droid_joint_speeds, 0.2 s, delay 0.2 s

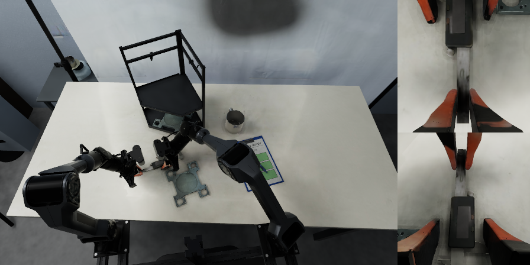R joints 35 143 -106 48 57 -100, 295 145 13, -27 58 -77, 92 39 -3, 56. L joints 2 93 -33 -38 32 104, 252 238 13, 13 -34 -93, -92 -39 1, 14. Camera -102 -38 920, 52 2 -86, 2 -100 -2

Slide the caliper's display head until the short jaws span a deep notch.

[0.00, 0.00, 0.01, 0.01, -0.01, -0.01, 0.43, -0.02, -0.02, -0.01, 0.07, 0.01, -0.10, 1.00]
